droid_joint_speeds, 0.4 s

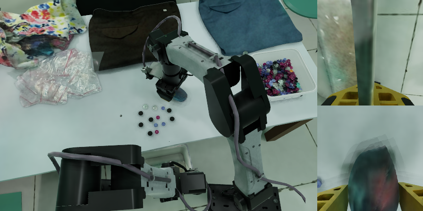R joints 32 126 98 -64 1 -28, 349 -10 27, -2 -2 -100, 87 -49 -1, 49. L joints -84 108 37 -21 -6 -7, 45 2 -86, 11 4 -99, -97 -22 -12, 3. Camera -12 -11 709, 40 6 -91, 4 -100 -5

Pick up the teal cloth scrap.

[0.01, 0.00, 0.00, 0.01, 0.02, 0.01, 0.92, 0.00, 0.00, 0.00, 0.00, 0.00, 0.00, 1.00]
